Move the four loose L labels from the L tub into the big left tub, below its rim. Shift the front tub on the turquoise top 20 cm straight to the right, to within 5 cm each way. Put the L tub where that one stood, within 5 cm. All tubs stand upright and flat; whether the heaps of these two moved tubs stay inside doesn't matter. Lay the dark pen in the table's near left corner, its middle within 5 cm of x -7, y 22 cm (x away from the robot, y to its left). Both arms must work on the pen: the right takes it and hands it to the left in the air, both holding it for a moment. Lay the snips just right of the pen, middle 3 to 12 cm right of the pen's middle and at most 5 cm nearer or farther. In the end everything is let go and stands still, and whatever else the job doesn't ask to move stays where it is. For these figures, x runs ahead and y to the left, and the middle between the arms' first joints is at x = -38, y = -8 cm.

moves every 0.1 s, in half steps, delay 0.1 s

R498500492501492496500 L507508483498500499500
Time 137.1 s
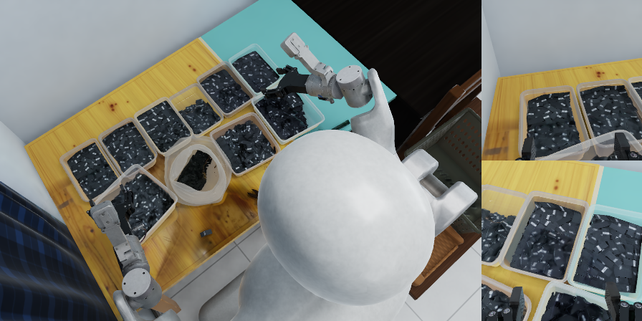C567 R521741416433558546556499583071e595733318 L421739332453526584587497549071e496730210

R497502483500484490500 L514516466496500499500
R494504474501474481500 L521528444492498497500
R492506466501468477500 L527536432491498496500
R494504467502464475500 L529540425491498496500
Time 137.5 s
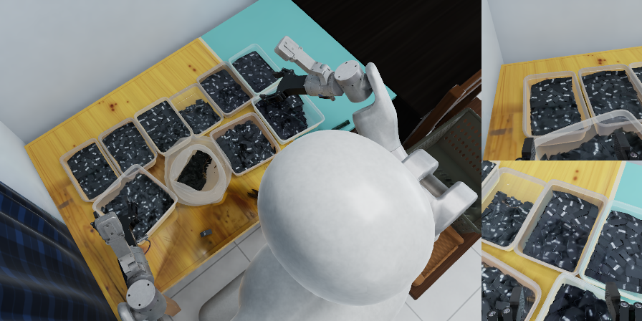C567 R520741411432564536543495590071e601730324 L424743324453530583586498550071e500726203

R494504467502464475500 L530538424491500496500
R495502468504464473500 L530538424489500495500
R494502467504464473500e551434578 L530540424488498497500
R493500468504464476500e546426582 L530538424491498496500
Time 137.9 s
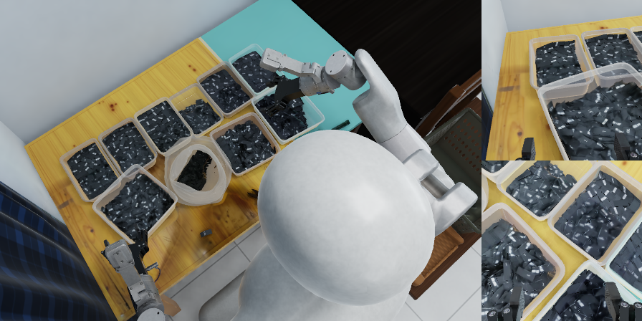C567 R517743402437576518516490598071e610722337 L430751309453537580586499551071e507716192

R498502472505464475500 L530540424491498496500
R496500471504464473500 L524532436491498496500
R493498471502464475500 L521526451492500497500
R492496473504464476500e495428572 L510510475
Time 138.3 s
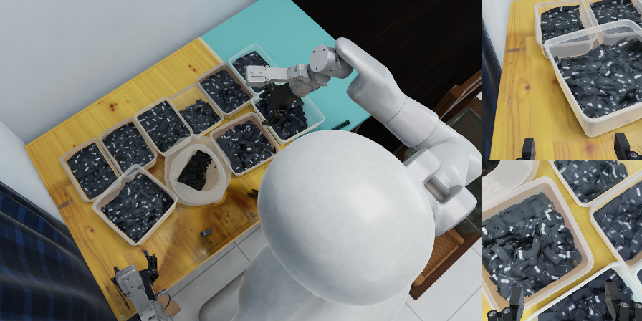C567 R516744393449586503487489599071e615708352 L436758295453543577586500552071e514707185

R489494473506464477500e487428569 L504506491
R495492479507464476500 L498500499
R490492476506464477500
R487490477505466479500
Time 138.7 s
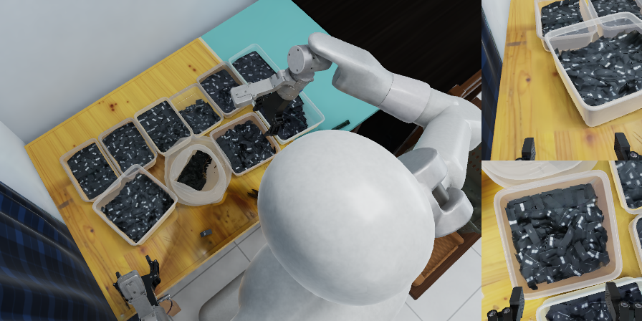C567 R515745385466594491459494591071e612695365 L437759293453543577586500552071e515705184

R489488478505466479500
R488486489507472483500
R488484497505480489500
R491488499503488495500
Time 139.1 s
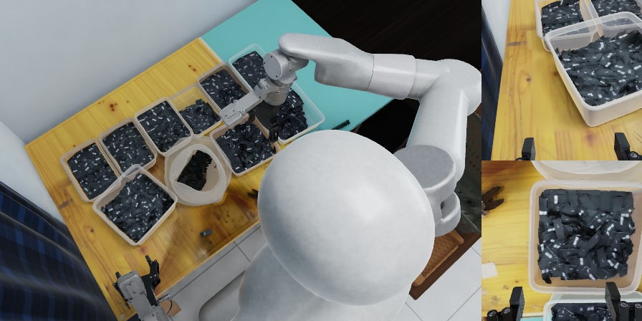C567 R513745379484598486438501578071e604681375 L436759293453543577586500552071e515705184

R495492504
R498498503
hold
hold
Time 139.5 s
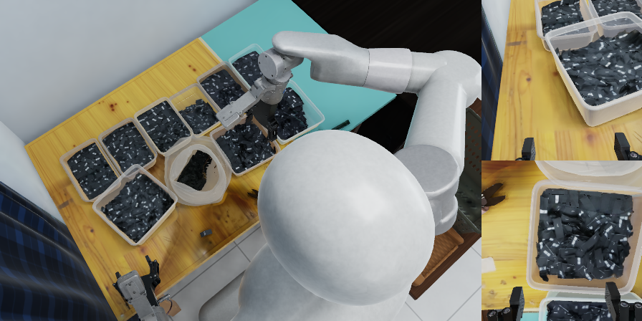C567 R513744379485598487437500577071e602679376 L436759293453543577586500552071e515705184

hold
R496514509503496499460
R493530517505492496460
R489556531508486491463
R485576540512482486481e445498516
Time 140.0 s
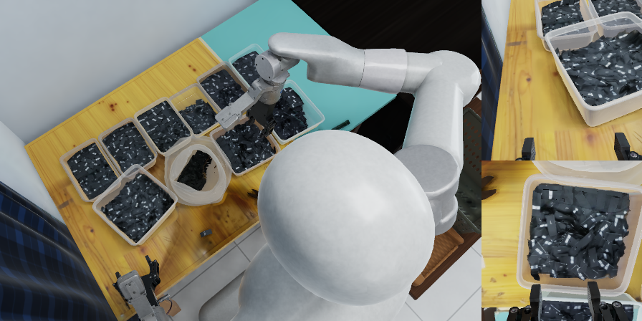C567 R512749383487599490433499574035e599679377 L436759293453543577586500552071e515705184

R483584542512480486492e438494516
R481576550513480487500
R484558538511486491500
R488542521507488493500
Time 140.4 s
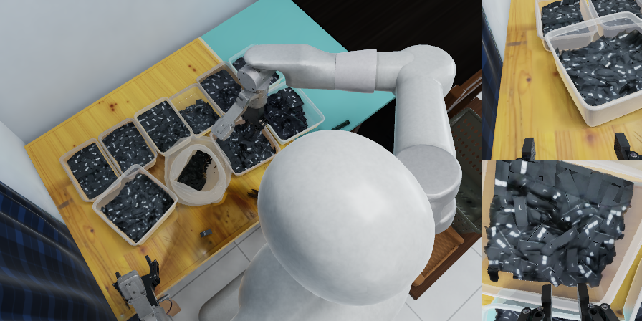C567 R508766393498600499423499563022e588680379 L436759293453543577586500552071e515705184

R496524509502494497500e478492504
R499510502e489488505
R498496506
R498498503
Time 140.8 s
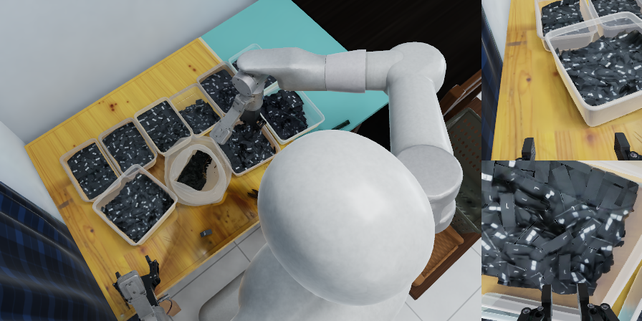C567 R508769394500600500421500561022e584680380 L436759293453543577586500552071e515705184

hold
hold
R498520499
R500542500
R505556496
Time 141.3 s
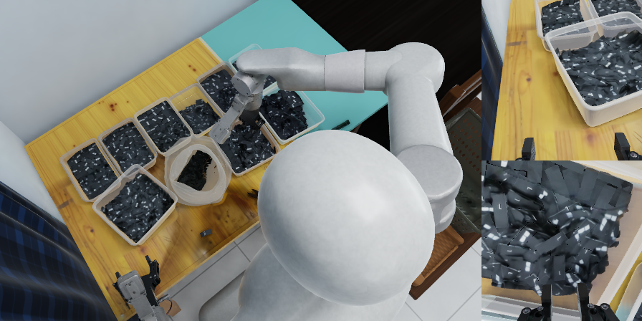C567 R507771395499600500421499561022e583680380 L436759293453543577586500552071e515705184

R505556496e482510498
R503538495e483500500
R502516501
R498506503
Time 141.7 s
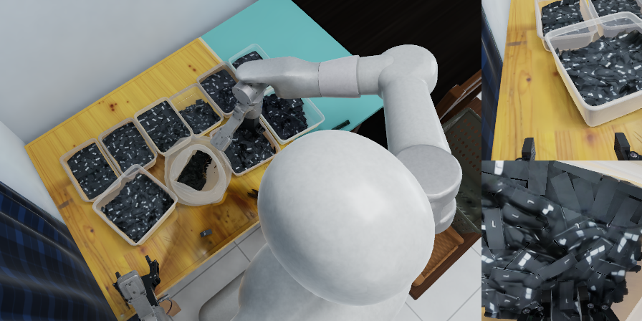C567 R508780394500600500421500561022e581682379 L436759293453543577586500552071e515705184

R502506501
R502506501501500498479
R503508499501500498479e493490503
R503506499500500500489e493490503
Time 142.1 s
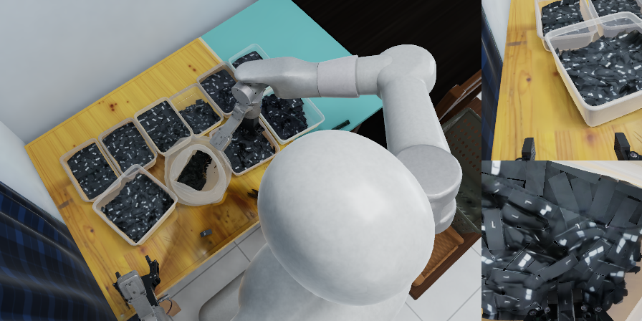C567 R507781394500600500421500561011e580682379 L436759293453543577586500552071e515705184

R503502499500500500491
R503502499500500500491
R503502499498500499491
R503480499
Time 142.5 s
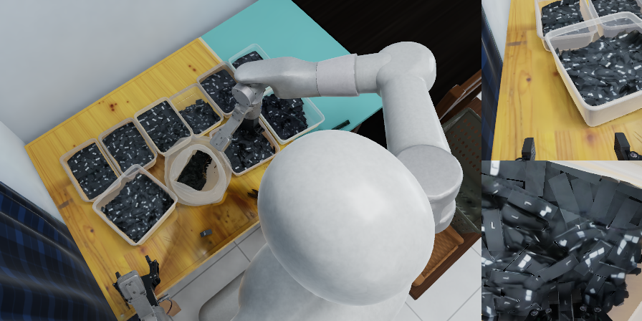C567 R507781394499600500421500561010e580681380 L436759293453543577586500552071e515705184

R503458499
R486422495
R472398491
R445396474501502506491
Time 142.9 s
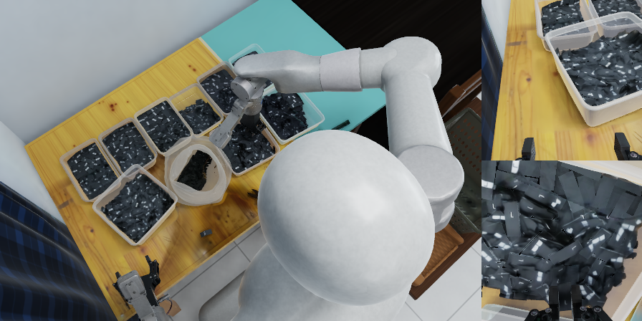C567 R507768392501600499421502562010e579676381 L436759293453543577586500552071e515705184

R428404460500504507491e462448506
R405438440492504512491e444468503
R394466439493508514491
R392488428489512517491
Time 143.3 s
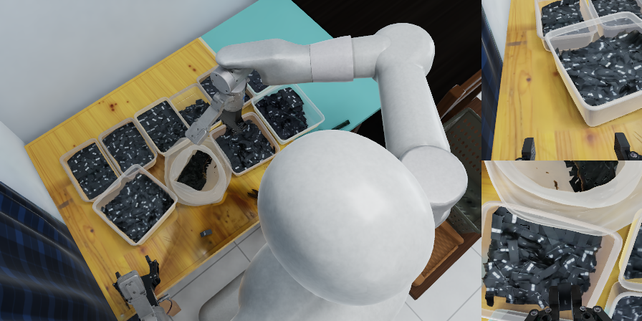C567 R489755381494600495425499566010e571671381 L436759293453543577586500552071e515705184

R392496421484512516491
R394502421485512514491
R394502421485512514491
R394500418484512516491
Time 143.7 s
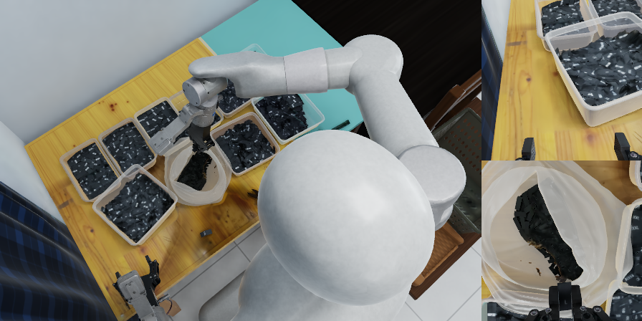C567 R470754368483598487432498573010e560677378 L436759293453543577586500552071e515705184

R394500421484512516491
R397502417485512514491
R395504416485512514491
R405520423487510513491
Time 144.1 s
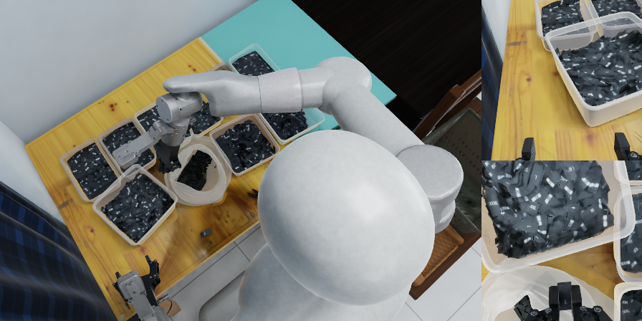C567 R448754353471594480440498580010e547685371 L436759293453543577586500552071e515705184

R418538432489508509491
R438558446492504504491
R453568456494502501491
R467562470
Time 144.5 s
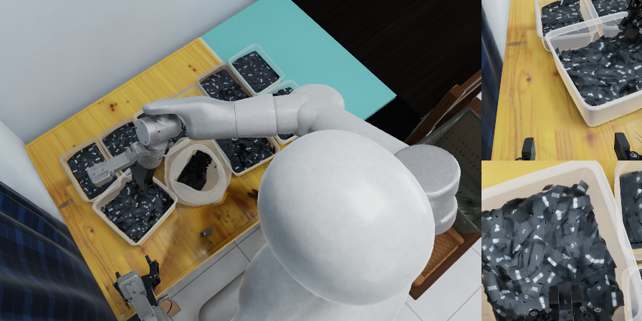C567 R433763342464590476444499583010e536692361 L436759293453543577586500552071e515705184

R478554475
R489528488500498500519
R497510493500498500519
R499500502500500500515
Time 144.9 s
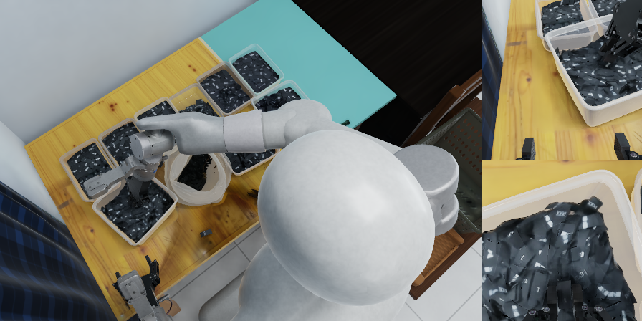C567 R429772338464590475444500583018e531696354 L436759293453543577586500552071e515705184

hold
hold
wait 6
R506480502
R514462507
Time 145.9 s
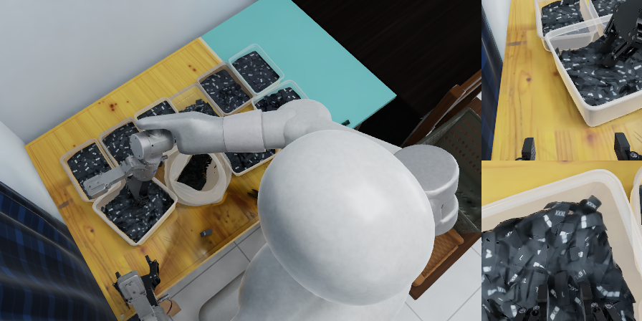C567 R429771338465590475444500583028e532695355 L436759293453543577586500552071e515705184

R533434523
R551416535501504498500
R575432554506508495514
R594454561508508488514
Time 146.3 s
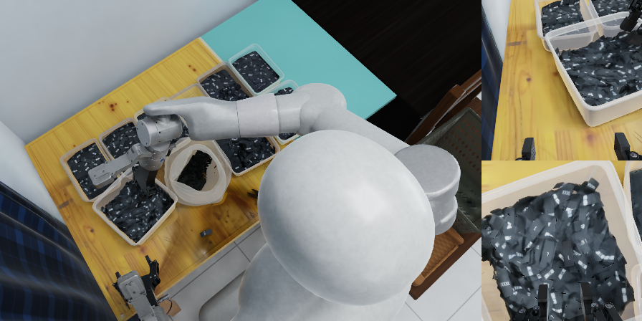C567 R438759342466591476445501583030e540692364 L436759293453543577586500552071e515705184

R606480565508510484509
R606494568511512483500
R611502564510512482500
R611500564508512484500
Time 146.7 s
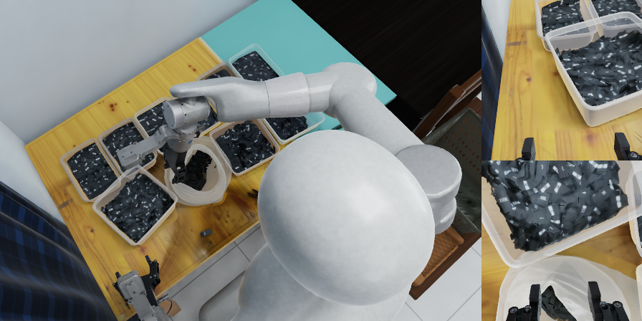C567 R459755353476596484451502587041e554687373 L436759293453543577586500552071e515705184

R610498566511512483500
R612500567511512483500
R609494574514512483500
R610494573512514482500
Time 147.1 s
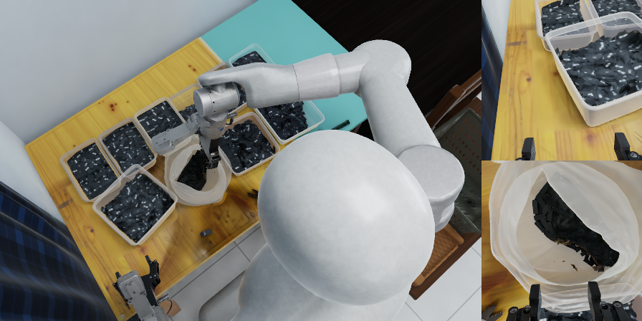C567 R482756365487599491458503591041e568677380 L436759293453543577586500552071e515705184

R607500573511512483500
R605512569510510485500
R589540554507508490500
R574564541505506493500
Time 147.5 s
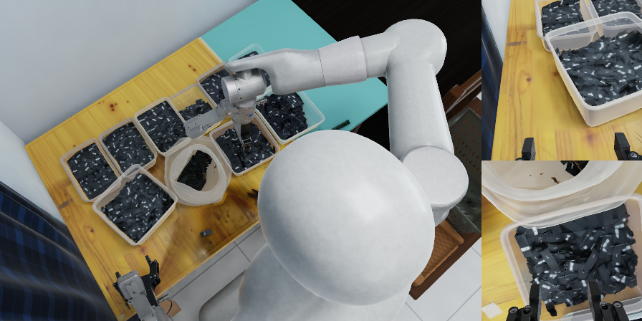C567 R505759380498600500466500594041e581668382 L436759293453543577586500552071e515705184

R553564522
R535554512
R515528506e504500501
R509512501e500492500
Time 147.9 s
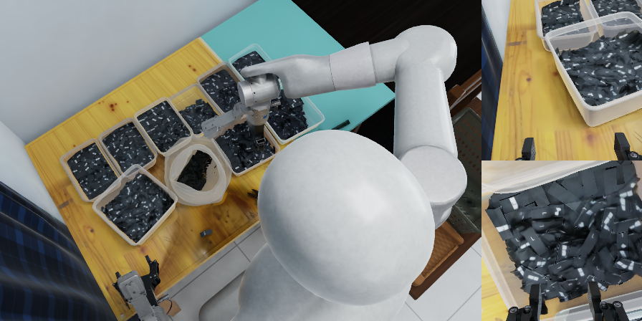C567 R512769383500600500467500595041e585671381 L436759293453543577586500552071e515705184

hold
hold
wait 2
R499520502
R496540502
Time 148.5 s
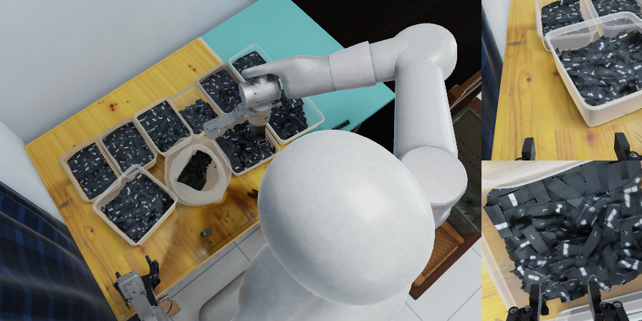C567 R513770383500600500467500595041e585670381 L436759293453543577586500552071e515705184

R501550496
R502552494
R503536495
R503520495
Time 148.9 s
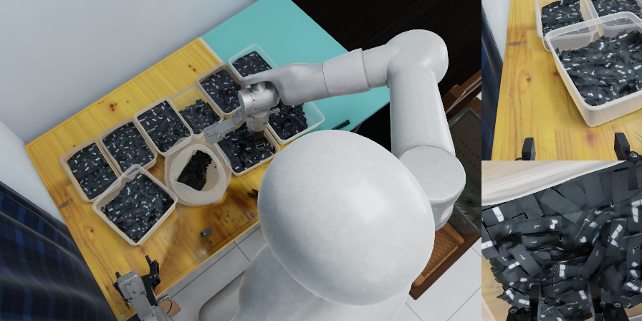C567 R512779384500600500467500595041e582674381 L436759293453543577586500552071e515705184

R501508498e492490502
R499504497e491486503
R501502498500498500460
R501502498500498500460
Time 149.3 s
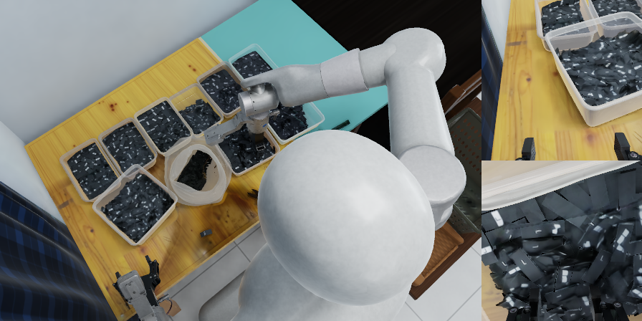C567 R512780383500600500468500595035e581674381 L436759293453543577586500552071e515705184

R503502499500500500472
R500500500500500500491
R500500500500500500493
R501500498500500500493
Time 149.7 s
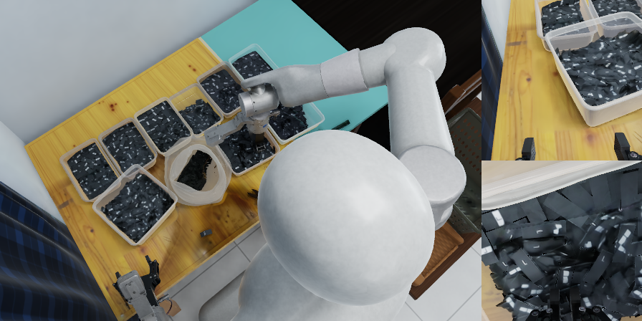C567 R512780383500600500467500594008e581673381 L436759293453543577586500552071e515705184

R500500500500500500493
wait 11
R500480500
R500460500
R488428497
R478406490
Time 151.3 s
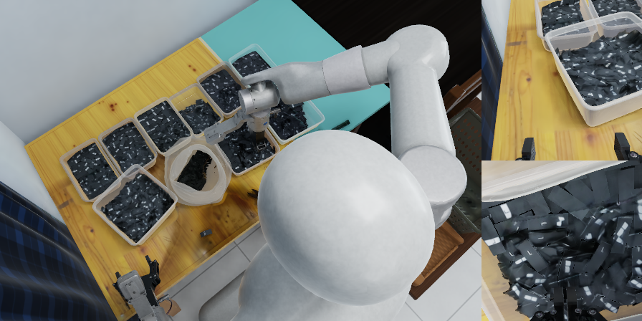C567 R513775383501600500467501594001e582671381 L436759293453543577586500552071e515705184

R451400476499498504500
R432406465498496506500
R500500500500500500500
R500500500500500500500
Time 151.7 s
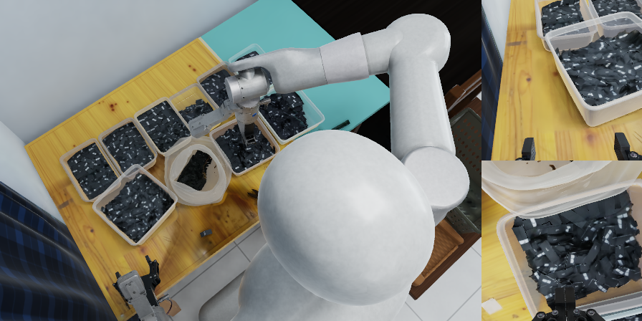C567 R504759379497600499466500594000e579664382 L436759293453543577586500552071e515705184

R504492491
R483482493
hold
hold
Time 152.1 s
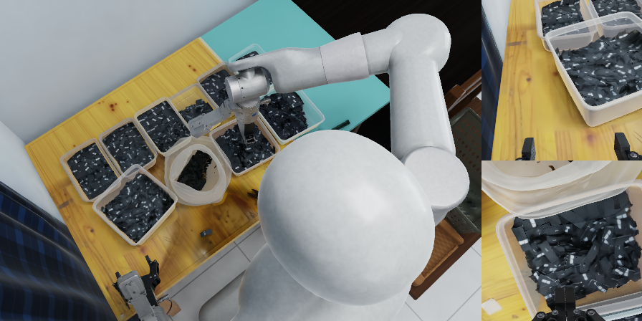C567 R504758378499600498467501594000e580664382 L436759293453543577586500552071e515705184

hold
R511512502500498500540
R517522507501494498540
R533538513501492498533
R541550518501490498513
R540544515502492497500e510492500
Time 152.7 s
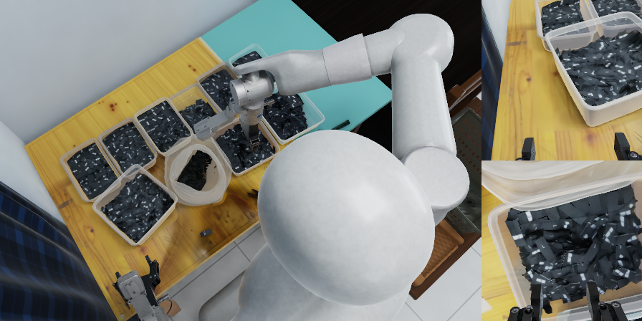C567 R508764380499600499462500592040e581664382 L436759293453543577586500552071e515705184

R530534509501494498500e503490499
R512512508
R504502505
hold
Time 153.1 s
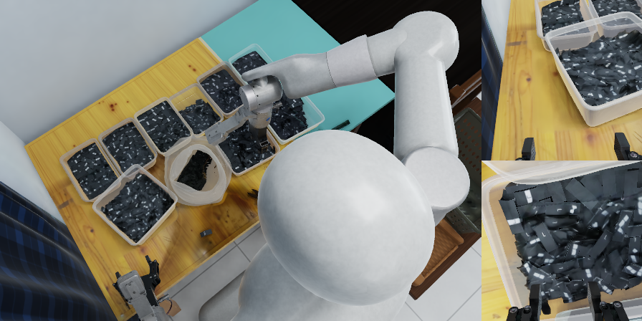C567 R513769381500600500458500591041e583663382 L436759293453543577586500552071e515705184

hold
hold
R501522503
R501540503
R503552495
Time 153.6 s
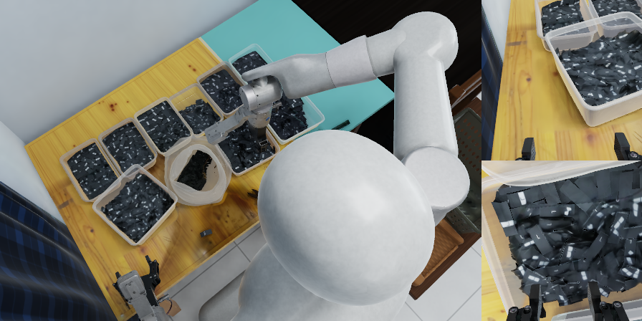C567 R513772383499600500458499591041e582665382 L436759293453543577586500552071e515705184

R503552495
R503536495
R503522495
R501510498
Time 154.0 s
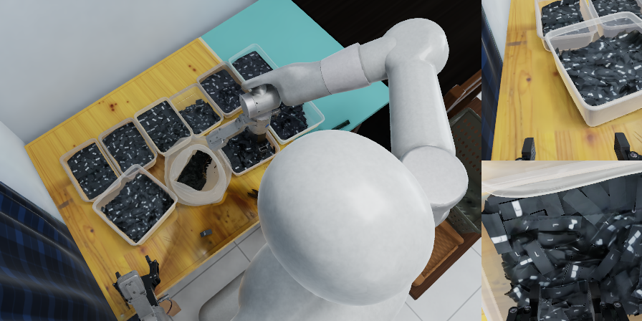C567 R513779382500600500458500591041e580668382 L436759293453543577586500552071e515705184

R501506498
R499506497500500500460e490494500
R499504497500500500460e490494500
R499502504503500499472
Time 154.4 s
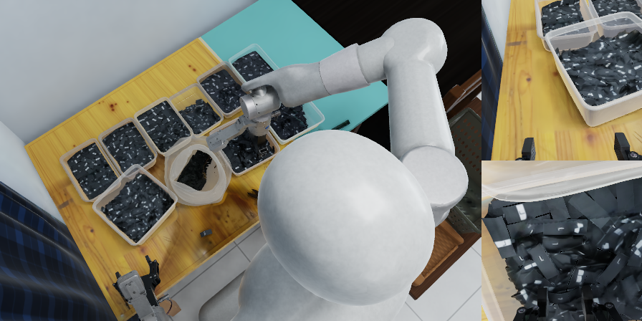C567 R513780381500600499459501591019e579668382 L436759293453543577586500552071e515705184

R501502503501500498491
R499500497498500499495
R498500499500500500495
R500500500500500500495
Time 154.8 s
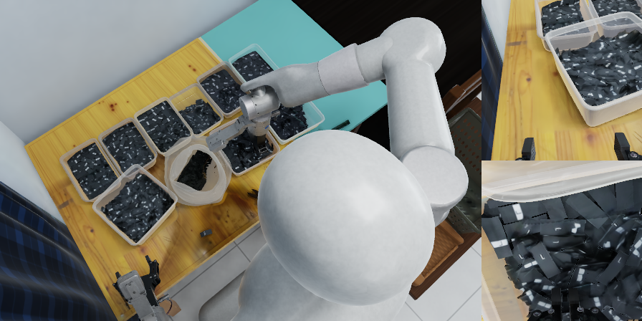C567 R513780382500600500459500591006e579668382 L436759293453543577586500552071e515705184

hold
hold
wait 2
R500476500
R500452500
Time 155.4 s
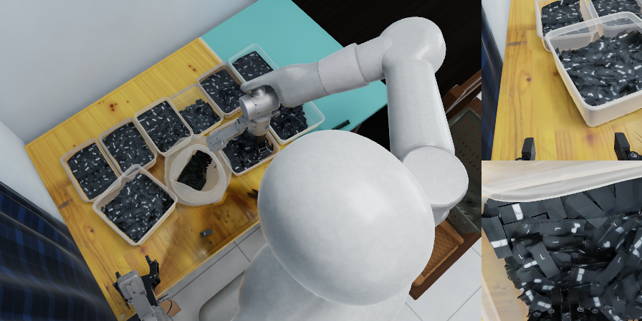C567 R513780382500600500458500591006e579667382 L436759293453543577586500552071e515705184

R483418496
R470394487
R433398471500498507495
R410414455498496511495
